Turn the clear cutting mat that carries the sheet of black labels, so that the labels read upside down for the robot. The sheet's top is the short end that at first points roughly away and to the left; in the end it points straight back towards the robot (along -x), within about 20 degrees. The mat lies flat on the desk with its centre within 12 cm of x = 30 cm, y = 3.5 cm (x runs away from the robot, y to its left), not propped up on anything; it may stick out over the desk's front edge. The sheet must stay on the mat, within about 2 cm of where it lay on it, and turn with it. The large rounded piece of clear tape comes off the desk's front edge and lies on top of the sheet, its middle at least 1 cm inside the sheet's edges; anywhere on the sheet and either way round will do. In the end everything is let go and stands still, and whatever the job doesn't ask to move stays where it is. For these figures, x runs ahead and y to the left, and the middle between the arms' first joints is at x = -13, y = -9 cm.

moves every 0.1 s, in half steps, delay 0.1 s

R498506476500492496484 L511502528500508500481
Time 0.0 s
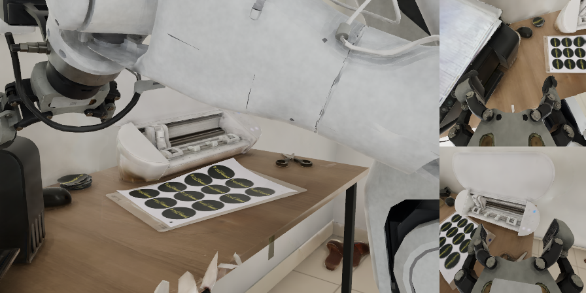C514 R525527543410526535536500593121e630520458 L446525391450559564579500561121e548511325

R497512451500484491484 L521504557503516501481
R497512454501486493490 L518504552503514501488
R496514452501486493478 L516506553503514501476
R496518440500482491480 L519508563501516502477
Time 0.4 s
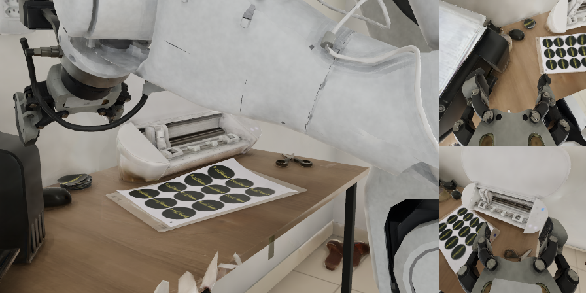C514 R524529537409529529530499595105e632519458 L449525399455558568583500555102e546512326

R498518435499480489488 L522508571503518501486
R498520435499482489479 L520510572503516501477
R496520436499482489480 L517514571503516501479
R498520435499482489488 L521514573503516501488
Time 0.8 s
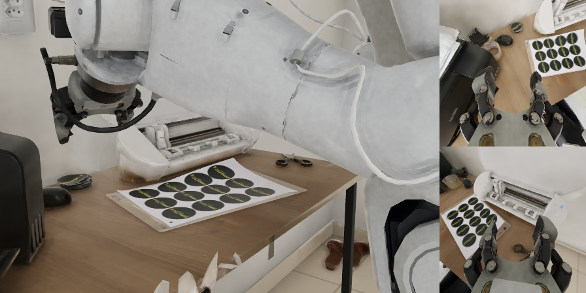C514 R523533523408536516516498599073e636517457 L453528414464557574590500544066e542514329

R498518435500482491480 L517518571503514501481
R498522435500482491482 L515520572504514500482
R498524435500482491489 L514522570503514501489
R499524436500484491482 L513524571503514501484
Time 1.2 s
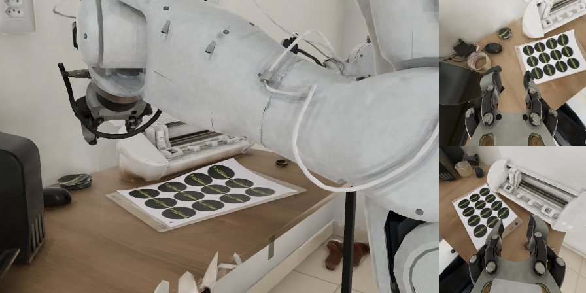C514 R523536510409542504503498600050e640515456 L456532428471556578594500535043e538516335

R499524436500486491483e525486507 L511526572503512501486
R499524436501486493490e524484510 L509528569502510499492
R500528436501486493486 L508530567502510499488
R501530437499488494487 L503532567503510501489
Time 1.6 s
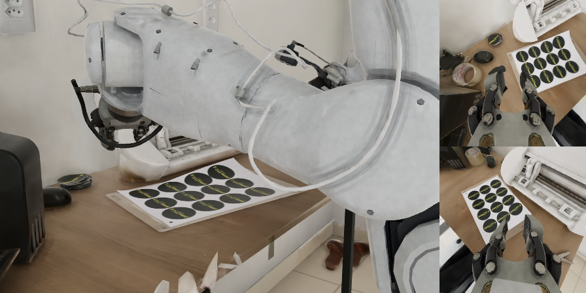C514 R522541498412547495493497600030e643513456 L458538441477555581596500527027e533518341

R500528438497488495492 L503534567503508501493
R500532438497490495489 L504536564500508500491
R499534441500490496490 L504538564502508499492
R499536441498492497494e511492496 L503540563502508499495
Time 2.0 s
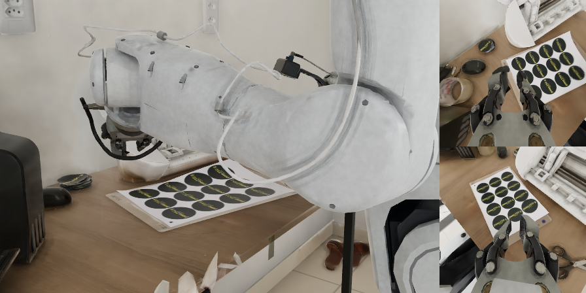C514 R522547487415551489486498599014e645512454 L459545454482554582598500521013e528519348

R499540445498492497495e508494498 L504546560500506500500
R499544450500492496495 L503544554500506500500
R498538460498496497500 L502538545
R496530468498498497500 L501530534
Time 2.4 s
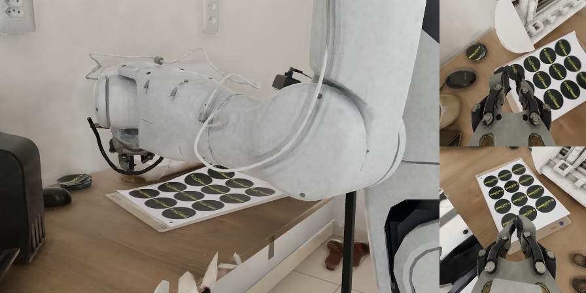C514 R521555477416552485481498598003e645512453 L459554465485553583599500517009e524519355

R497526479499498498496 L501526527500502500491
R494520485 L502522520500502500491
R495518491 L499518514
R495514491 L501514513
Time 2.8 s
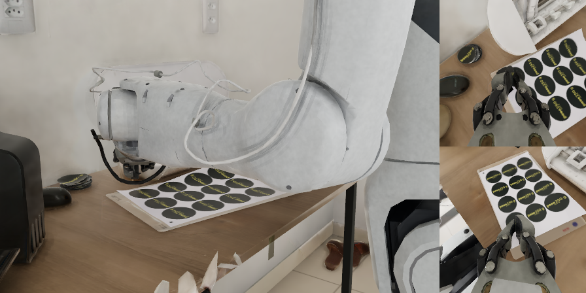C514 R521560473417553483480499598000e645512452 L460559470486554583599500516000e521519358

R497512495 L500512512
R497508495 L500510509
R495508496 L500508509
R495508496 L500508509
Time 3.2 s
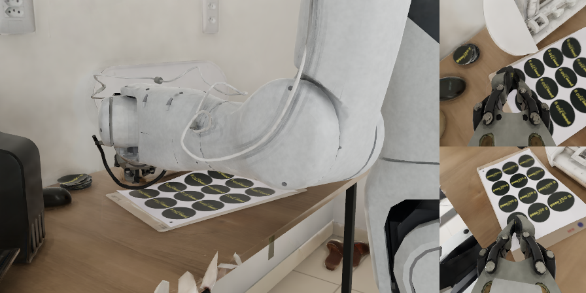C514 R520562472417553483480499598000e644513451 L459562472486554583599500516000e521519360

R497508495 L500508509
R498506497500498500500 L499508507
R499504498 L500502504
hold
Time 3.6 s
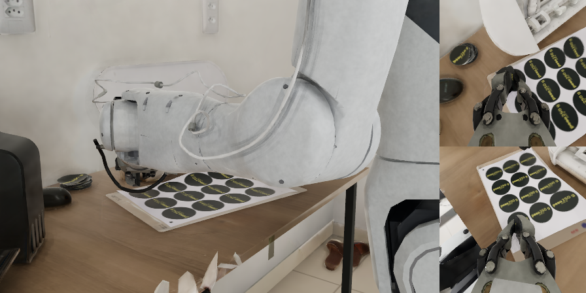C514 R520564471417553483479499598000e644513451 L460563473486554583599500516000e520519361

hold
hold
R499508498 L501510502
R499516498 L499518503
R500516500 L500520500
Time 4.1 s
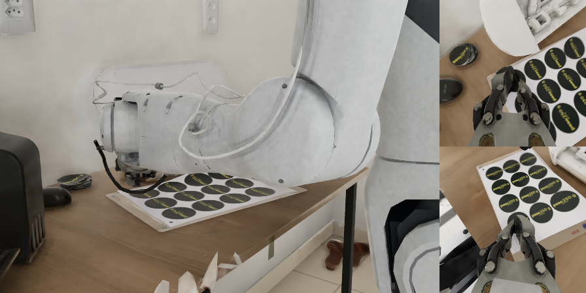C514 R520565471417553482479499598000e643513452 L460565473486553584599500516000e520519361

R500512500 L500514500
R500512500 L500514500
R500512500 L499514498
R498510501 L499510498
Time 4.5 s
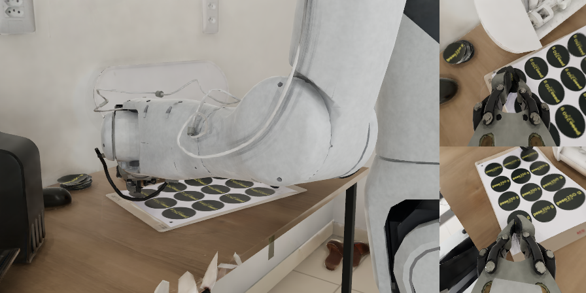C514 R520567471417553482479499598000e643513452 L460567473487553584599500516000e519518361

R498508501 L499510498
R498510501 L499512498
R501510502 L499512498
R501508502 L498510497
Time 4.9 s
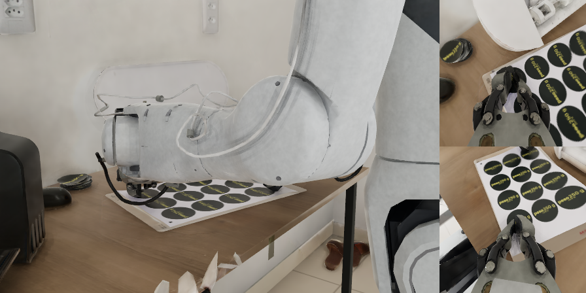C514 R519569471417553482479499598000e643514452 L460569473486553584599500516000e519518361

R503508501 L500508496
R503508501 L500508496
R503508501 L500508496
R503508501 L500508496
R504508500 L502508495
R504508500 L502508495
R504508500 L502508495
R504508500 L500506496
R504508500 L500506496
R504508500 L502506496
R504508500 L502506496
R504508500 L501506497
R508508502 L507508489500504500500
R514508504 L514510480500506500500
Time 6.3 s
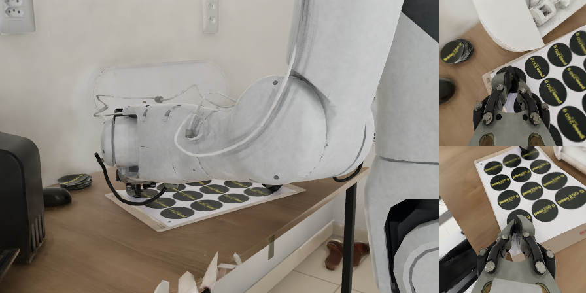C514 R519569471417552482479499598000e642514453 L459569473487552584599501515000e519518361

R519508505 L523510471499506498500
R523508508 L528510468497506499500
R523508508 L530512464497506499500
R524510510 L533510465497506499500
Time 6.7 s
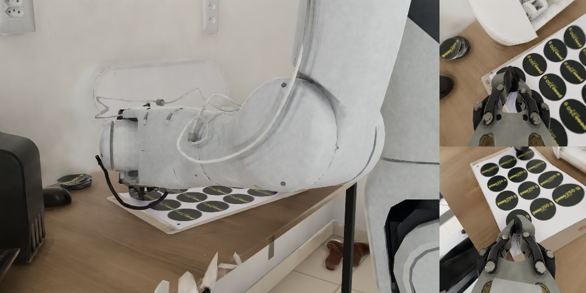C514 R521569471416552482479499598000e644513453 L463569469490552585599501511000e520519357

R522508511 L533512465498506497500
R522508511 L533512465498506497500
R520508511 L534510467497506499500
R520508511 L536510466497508499500
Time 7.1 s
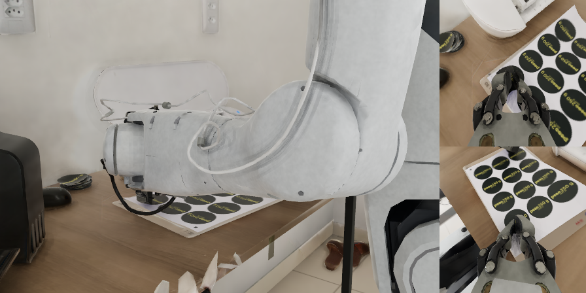C514 R524569473416552482479499598000e646511453 L468569463493552585600501508000e523519351

R519508512 L536512466498508497500
R518508511 L536512466498506497500
R516508512 L537510468497506499500e504494459
R516508512 L537510468497508499500e500492456
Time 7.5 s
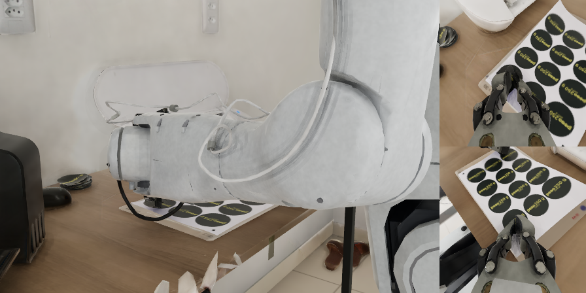C514 R526569474416552482479499598000e648510454 L473569457496552586600501504000e526518344

R514508513 L540512468497508499500
R512508514 L540512468496506498500
R511508515 L542512469496508498500
R511508515 L542510469498508497500
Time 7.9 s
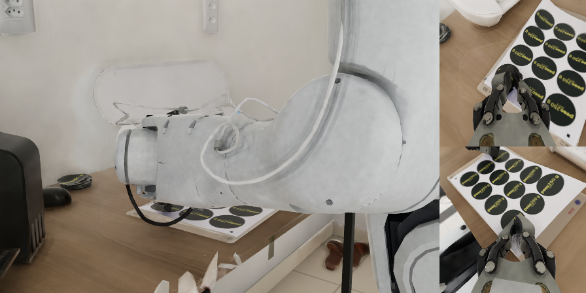C514 R528569476417552482479499598000e648510455 L478569452500552585600502499000e526517337

R508506514 L542510469498508497500e501488461
R506506515 L543512471496508498500e498486460
R504506516 L544510473497508499500
R503506517 L546510472499508498500
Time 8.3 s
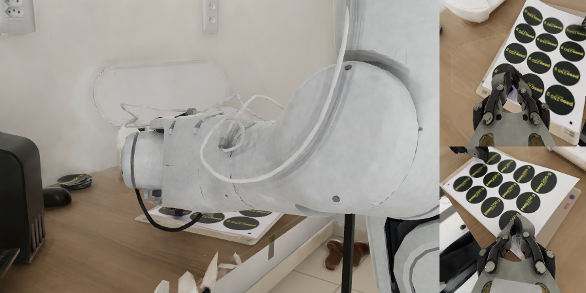C514 R529569478417552482479499598000e648510456 L484569447503552585600501495000e527515331

R502506515e500498521 L546510472498508497500
R500506516e500498521 L547512473496508498500
R497506515 L548512475496508498500
R494506515 L548510475496508498500e501484469
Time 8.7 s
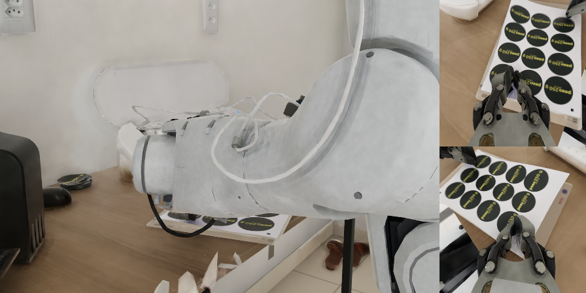C514 R528569481417552482479499598000e648510459 L491569443507552585600501491000e529513325

R493506513 L551510476496508498500e498484469
R491506512 L553510477498510497500
R489504513 L553510479498510497500
R488504511 L553510479498508497500
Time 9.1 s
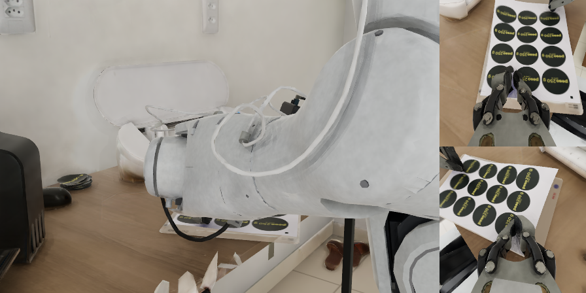C514 R526569484417553483479499598000e646511460 L497569439510552585599502487000e529510320

R484504509 L554510481498508497500
R482504508e487506521 L554510481496508498500
R480504505e487506521 L553510484496510498500
R480504505 L552510487498510497500
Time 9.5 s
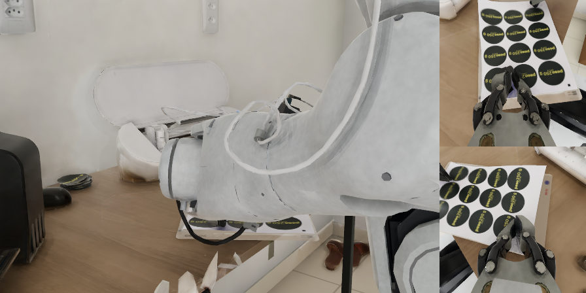C514 R523569486417553483479499598000e643513463 L504569436513552584599502483000e531508317

R477504504 L550510488498508497500
R474504503 L553510488498508497500
R500500500 L500500500500500500500
R500500500 L500500500500500500500
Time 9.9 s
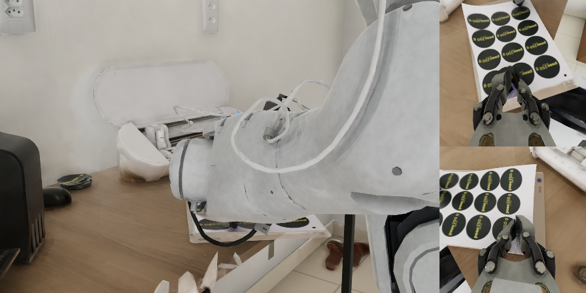C514 R518569488417553483479499598000e640514465 L509569435516552584598502480000e531507315

L493502499
hold
hold
hold
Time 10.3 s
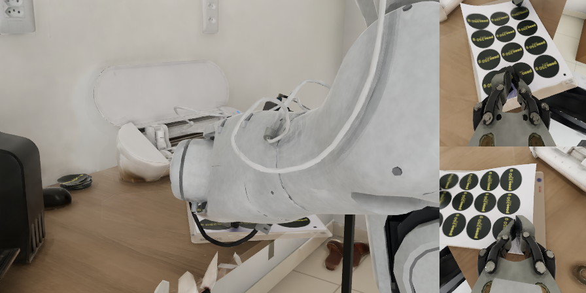C514 R518569488417553483479499598000e640515465 L509569435516552584598502480000e531507315

R497504499 L506504499
R496506500 L517508497
R492506502 L530508497
R489506504 L545508495
R484504504 L554508495498504497500
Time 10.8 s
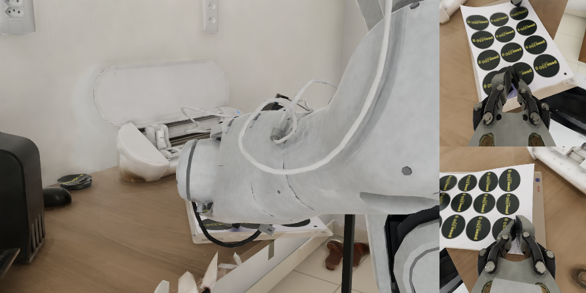C514 R517569489417553483479499598000e638515466 L510569435514552584598504481000e533506314

R480504505 L555506496497504495500
R475504500 L552508498497504495500
R500500500 L500500500500500500500
R500500500 L500500500
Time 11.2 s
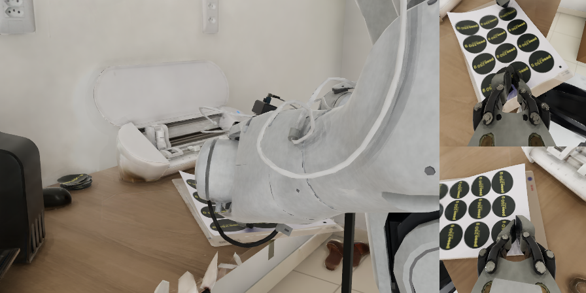C514 R513569490417553483479499598000e635517467 L516569434515552584598504480000e535506313

L481502499
L481500499
L486500499
L491502500
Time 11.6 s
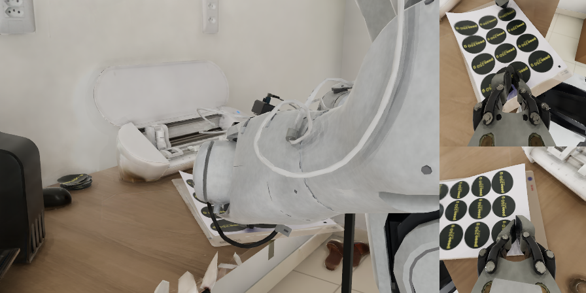C514 R513569490417553482479499598000e635517467 L515569434516551584598503480000e534506313

L493502499
L493500499
R498502501 L498502501
R497504502 L504504500
R493504499 L513504499
R488504500 L522504499
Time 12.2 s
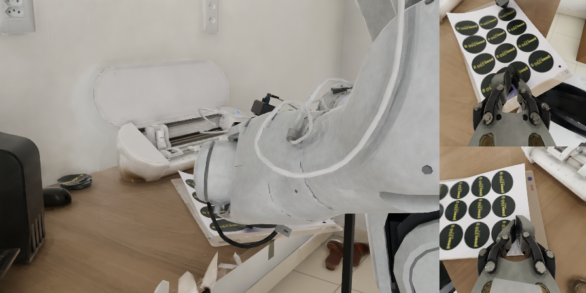C514 R512569490417553482479499598000e634517467 L515569434514551585598504481000e534505313

R481504499 L530504499
R477504497 L535506501498504497500
R474504494 L532506500
R473504492 L530506499
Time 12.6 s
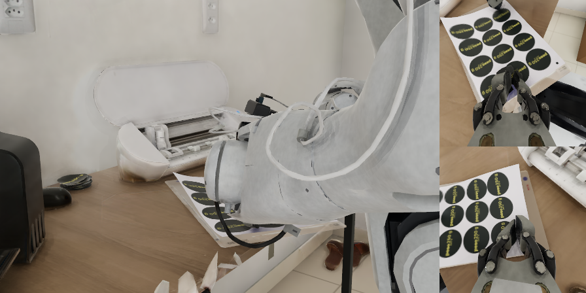C514 R508569491417553483479499598000e631518468 L518569435514551585598505480000e536505313

R471504489 L525506500
R471504489 L523506501
R470504487 L521506500
R472504486 L519506501
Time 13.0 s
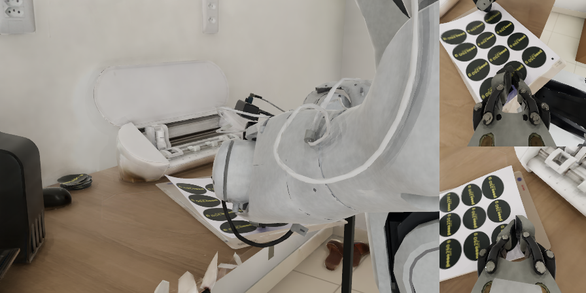C514 R503569491417553483479499598000e626520468 L520569435515551585598505480000e537505313

R472504484 L518506499
R472504484 L516506500496502498500
R471504482 L513506499
R471504482 L513506499
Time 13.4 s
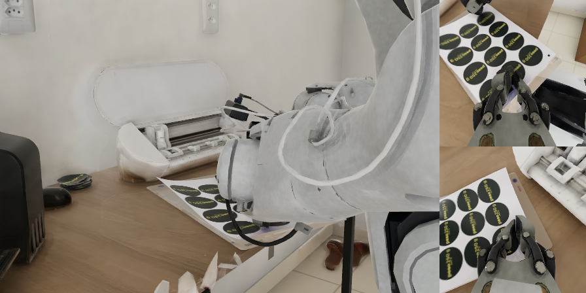C514 R497569489417553483480499598000e621521468 L522569435515552584598504480000e537505313

R473504481 L511506499
R473504481 L511506499
R472504479 L508506498
R474504478 L508506498498502497500
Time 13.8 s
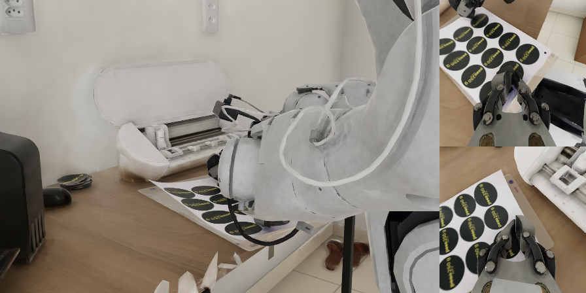C514 R491569487417553483480499598000e616522467 L522569436516552584598504479000e538505313

R474504478 L508506498
R474504478 L503506498
R475504480 L502506499
R477504479 L501506497497502499500
